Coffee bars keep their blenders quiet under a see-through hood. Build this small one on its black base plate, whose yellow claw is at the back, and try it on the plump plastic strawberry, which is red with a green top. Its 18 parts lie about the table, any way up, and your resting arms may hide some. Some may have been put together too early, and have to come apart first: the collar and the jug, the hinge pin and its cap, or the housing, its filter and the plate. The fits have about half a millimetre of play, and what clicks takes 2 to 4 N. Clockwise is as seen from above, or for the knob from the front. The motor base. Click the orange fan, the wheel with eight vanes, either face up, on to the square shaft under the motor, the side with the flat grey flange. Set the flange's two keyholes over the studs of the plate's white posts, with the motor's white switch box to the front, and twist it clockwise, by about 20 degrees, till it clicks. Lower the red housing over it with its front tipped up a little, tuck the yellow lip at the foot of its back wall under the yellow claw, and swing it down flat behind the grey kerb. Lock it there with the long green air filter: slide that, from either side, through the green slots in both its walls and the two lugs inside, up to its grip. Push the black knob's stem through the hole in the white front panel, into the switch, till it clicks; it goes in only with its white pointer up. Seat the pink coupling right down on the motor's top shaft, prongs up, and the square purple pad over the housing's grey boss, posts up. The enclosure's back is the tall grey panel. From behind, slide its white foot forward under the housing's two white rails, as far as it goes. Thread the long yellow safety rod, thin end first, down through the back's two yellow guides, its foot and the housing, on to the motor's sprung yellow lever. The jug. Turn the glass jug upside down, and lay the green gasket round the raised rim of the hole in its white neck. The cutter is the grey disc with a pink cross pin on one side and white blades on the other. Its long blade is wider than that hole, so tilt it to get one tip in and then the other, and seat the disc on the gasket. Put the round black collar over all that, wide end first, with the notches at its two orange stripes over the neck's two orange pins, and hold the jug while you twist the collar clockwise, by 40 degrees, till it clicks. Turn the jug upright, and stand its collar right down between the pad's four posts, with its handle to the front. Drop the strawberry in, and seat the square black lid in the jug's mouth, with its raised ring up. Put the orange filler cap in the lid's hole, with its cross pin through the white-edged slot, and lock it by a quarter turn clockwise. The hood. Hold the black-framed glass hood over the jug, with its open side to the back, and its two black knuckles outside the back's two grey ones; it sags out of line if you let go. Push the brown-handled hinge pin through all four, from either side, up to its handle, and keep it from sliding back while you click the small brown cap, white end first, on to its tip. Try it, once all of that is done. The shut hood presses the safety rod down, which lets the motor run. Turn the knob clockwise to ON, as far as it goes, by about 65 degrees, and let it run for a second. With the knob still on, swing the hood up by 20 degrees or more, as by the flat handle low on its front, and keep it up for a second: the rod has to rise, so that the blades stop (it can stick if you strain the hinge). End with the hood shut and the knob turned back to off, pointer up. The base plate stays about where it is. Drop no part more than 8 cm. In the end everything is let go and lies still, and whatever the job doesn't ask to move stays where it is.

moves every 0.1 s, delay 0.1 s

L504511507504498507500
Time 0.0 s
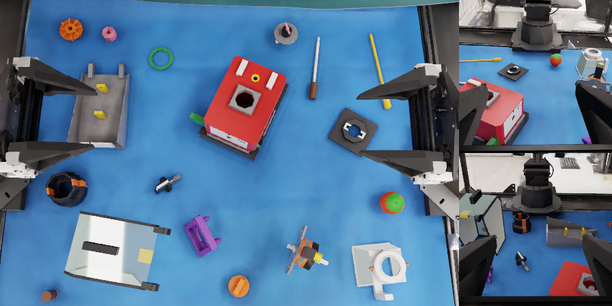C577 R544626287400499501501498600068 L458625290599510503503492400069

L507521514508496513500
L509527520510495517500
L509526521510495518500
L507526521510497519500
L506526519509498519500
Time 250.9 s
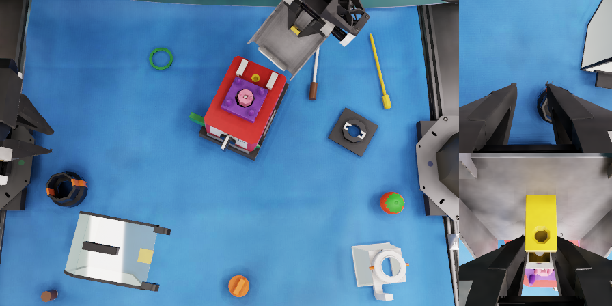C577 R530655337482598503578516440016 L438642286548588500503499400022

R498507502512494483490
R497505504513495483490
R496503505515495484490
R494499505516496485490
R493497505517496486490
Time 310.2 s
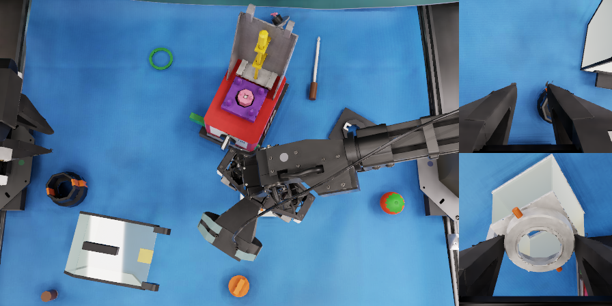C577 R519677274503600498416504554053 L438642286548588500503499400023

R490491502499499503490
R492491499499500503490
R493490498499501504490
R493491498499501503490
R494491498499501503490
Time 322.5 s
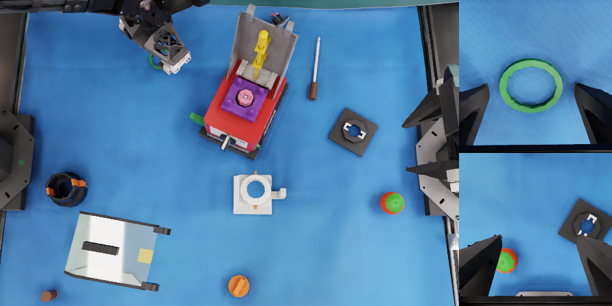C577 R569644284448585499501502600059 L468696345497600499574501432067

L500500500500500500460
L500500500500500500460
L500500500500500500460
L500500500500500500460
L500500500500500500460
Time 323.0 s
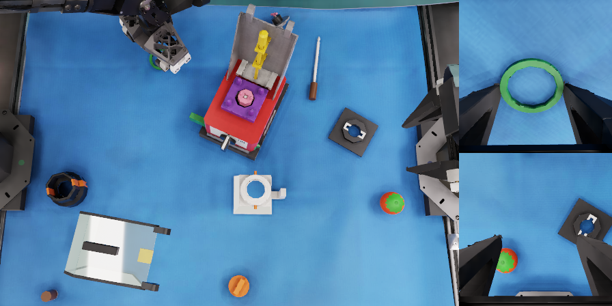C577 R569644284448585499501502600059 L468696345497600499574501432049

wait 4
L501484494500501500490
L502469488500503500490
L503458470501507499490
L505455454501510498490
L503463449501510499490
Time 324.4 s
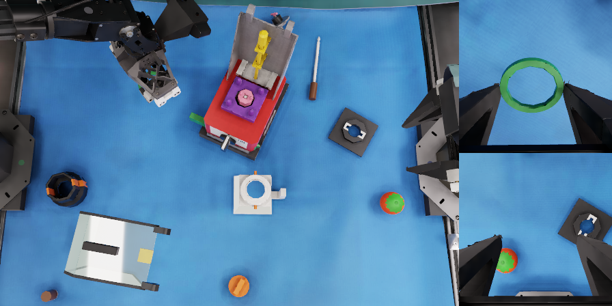C577 R569644284448585499501502600059 L467676323496600499561501421049

L500477462500509499490
L500483472500507499490
L513487478500505500490
L525488481500504500490
L535487478501506500490
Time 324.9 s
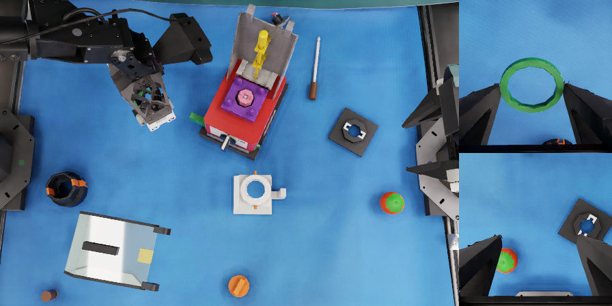C577 R569644284448585499501502600059 L468670311496600499553501415049

L528490483501505499490
L529493485500504499490
L534494485500504499490
L540494482500504499490
L531494484501503499490
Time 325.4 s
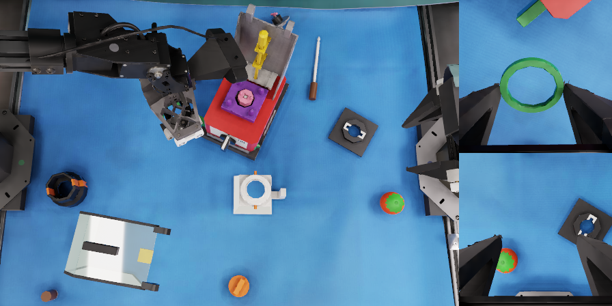C577 R569644284448585499501502600059 L481668304495600499546502411049

L530495481501504499490
L533496479500504499490
L537496476500505499490
L528495480500503499490
L526496478500503499490
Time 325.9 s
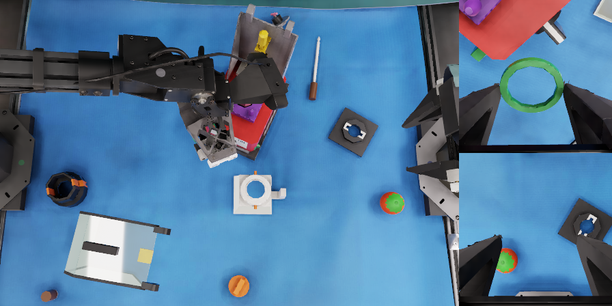C577 R569644284448585499501502600059 L494668296494600500540502409049

L529497474500504499490
L533497469500505499490
L525496475500504498490
L521497475500504498490
L521497477501503498490
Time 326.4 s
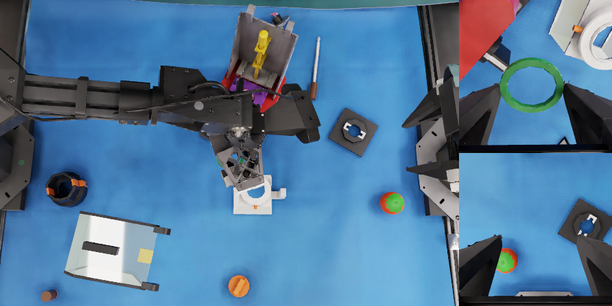C577 R569644284448585499501502600059 L504669286493600500534503406049

L520497476500503498490
L517495477500503498490
L515495481
L512494484500502498490
L510494487
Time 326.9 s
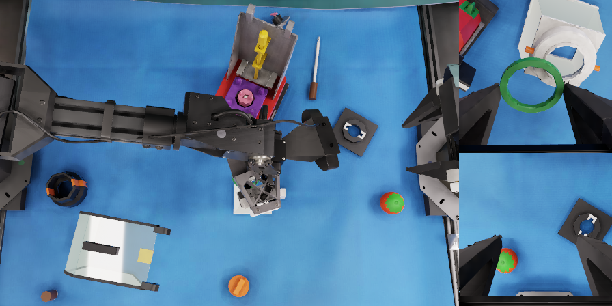C577 R569644284448585499501502600059 L511671279493600501531503405049

L509493488
L508493488
L508493488500501498490
L508493488
L507493489
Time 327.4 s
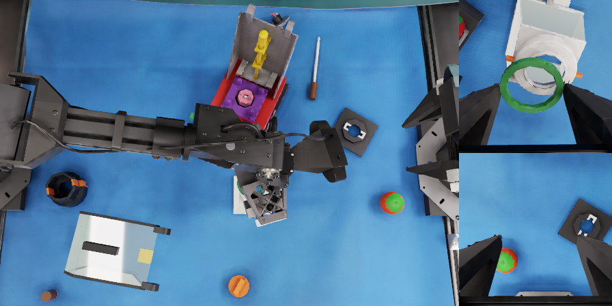C577 R569644284448585499501502600059 L513672275493600501529503404049

L505492492
L504492494
L503491495
L503491496
L503491495
L503491496
L503492496
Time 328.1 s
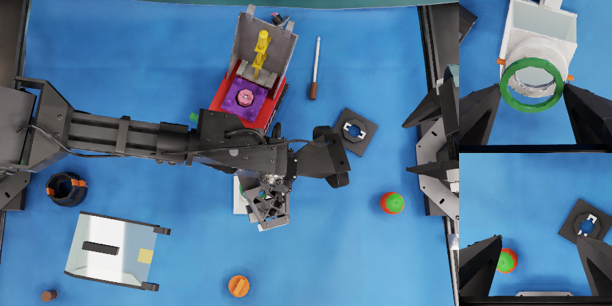C577 R569644284448585499501502600059 L514672274493600501529503404049

L502493497
L501495499
L500497500
L501497500
L500497501
L500497500
L501497501
L500498500
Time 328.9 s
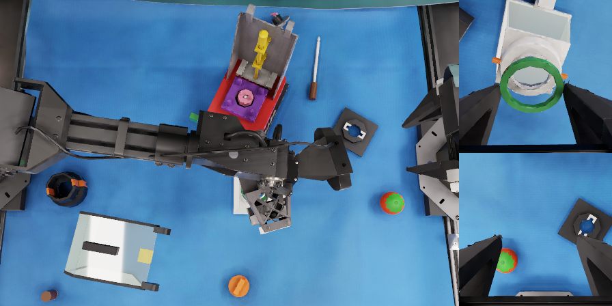C577 R569644284448585499501502600059 L514671273494600501529503404049

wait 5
L501502500500501499490
L502505501499501498490
L501506501
L499507501
L498506502
L497505502
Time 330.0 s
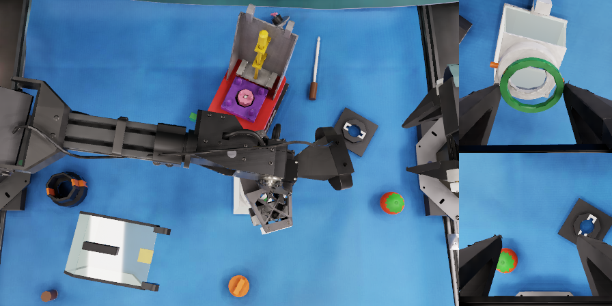C577 R569644284448585499501502600059 L516671273497600500529501404049

L497505502
L497505502
L498504501
L499503501
hold
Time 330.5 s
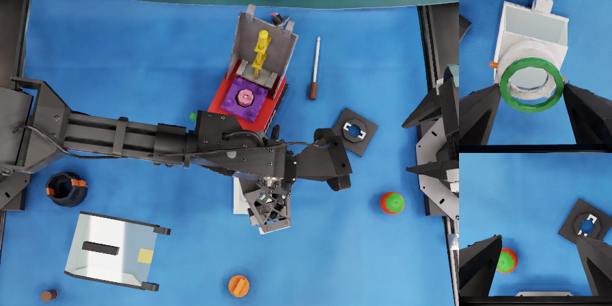C577 R569644284448585499501502600059 L515672273496600500528501404049

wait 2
L500502502
L500504502
L500505502
L500506502
L500504501
L500504502
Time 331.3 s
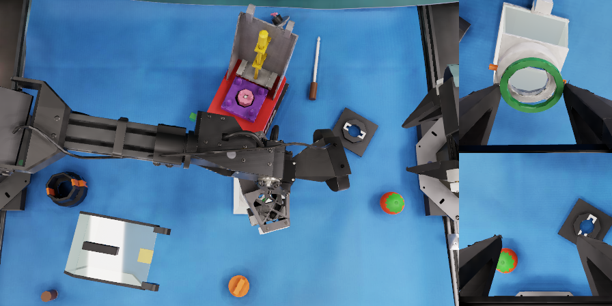C577 R569644284448585499501502600059 L515673273497600500528501404049

L500503502
L500503502
L499503501
L500503502
L500503501
L500502501
L500503501
L500505500
L499507499
L499508500
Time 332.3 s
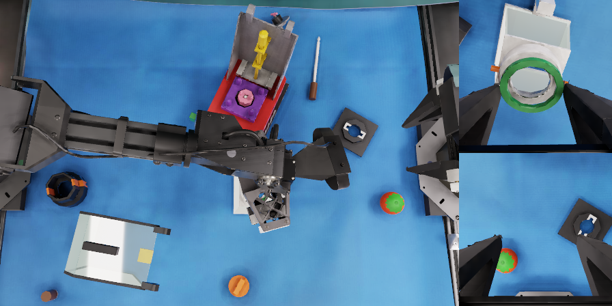C577 R569644284448585499501502600059 L515673273497600500528501404049

L500506500
L500505500
L500504500
L500503500
L500503500
L500503500
L500503500
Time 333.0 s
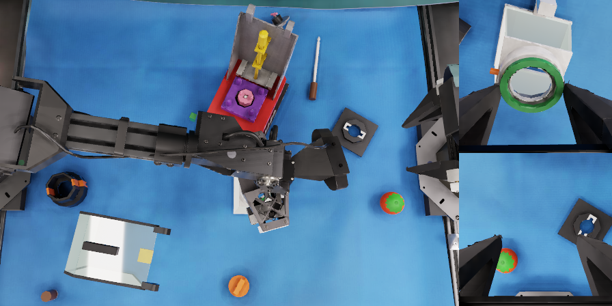C577 R569644284448585499501502600059 L515674273496600500528501404049

hold
hold
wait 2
L499500500500500500514
L499500500500500500512
L500500499500500500510
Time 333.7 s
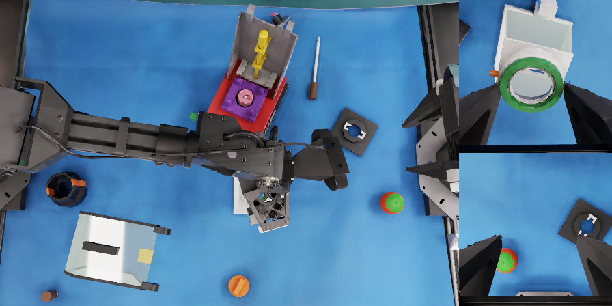C577 R569644284448585499501502600059 L515675273496600500528501404054

L500499499
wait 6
R490503511502506502508 L501485499
R480507522503511503508 L501470499
R478509525503513503505 L502464499
R479511530503514503500 L497461501500500497500
